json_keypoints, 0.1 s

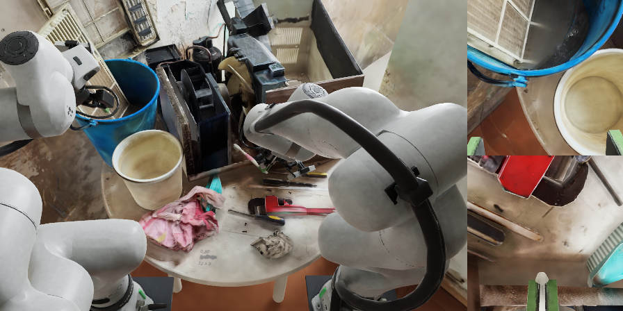R 356 -99 145, 10 28 -95, -56 81 18, 9. L 353 356 393, 49 2 -87, -3 -100 -4, 91. Camera -373 -1 1083, 64 0 -77, -1 -100 0
{"right": {"points": [343.4, -132.2, 259.1, 363.8, -110.2, 142.1, 347.7, -87.0, 147.1]}, "left": {"points": [293.7, 353.6, 497.9, 351.2, 300.3, 391.5, 354.3, 411.0, 395.4]}}

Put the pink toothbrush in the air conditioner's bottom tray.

{"right": {"points": [359.7, -110.2, 246.3, 379.7, -83.7, 130.6, 371.1, -66.1, 134.9]}}
